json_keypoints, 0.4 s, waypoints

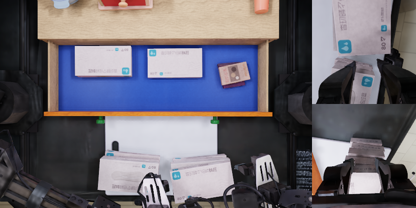R -200 -229 112, -5 33 -94, -98 -17 -1, 35. L -240 -23 122, 5 -34 -94, -99 -16 0, 35. Camera 1 -3 755, -1 1 -100, 0 -100 -1
{"right": {"points": [-193.5, -269.1, 225.3, -172.8, -224.3, 112.6, -226.6, -233.8, 112.1]}, "left": {"points": [-246.4, 18.1, 234.7, -266.9, -27.6, 122.3, -212.9, -18.8, 122.2]}}

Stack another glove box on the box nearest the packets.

{"right": {"points": [-195.1, -252.1, 225.5, -173.7, -206.8, 113.2, -227.3, -214.8, 112.8]}, "left": {"points": [-231.1, -0.7, 225.8, -247.7, -48.3, 113.6, -194.7, -37.9, 114.4]}}
